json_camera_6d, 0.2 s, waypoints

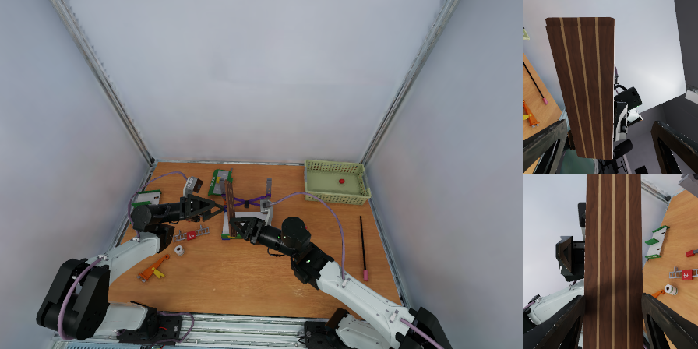R -75 141 637, -90 -29 32, 23 29 93, 49. L -134 96 641, 98 -14 -13, -16 -28 -94, 73. Camera 895, 0 -63 -77
{"right": {"position": [-0.075, 0.141, 0.637], "rotation": [0.361, -0.911, 0.197, 0.230, 0.292, 0.928], "gripper": 0.049}, "left": {"position": [-0.134, 0.096, 0.641], "rotation": [-0.092, -0.949, 0.302, -0.164, -0.285, -0.944], "gripper": 0.073}}

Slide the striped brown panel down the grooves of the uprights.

{"right": {"position": [-0.072, 0.135, 0.623], "rotation": [0.417, -0.884, 0.213, 0.150, 0.298, 0.943], "gripper": 0.007}, "left": {"position": [-0.134, 0.098, 0.643], "rotation": [-0.093, -0.946, 0.312, -0.163, -0.294, -0.942], "gripper": 0.074}}
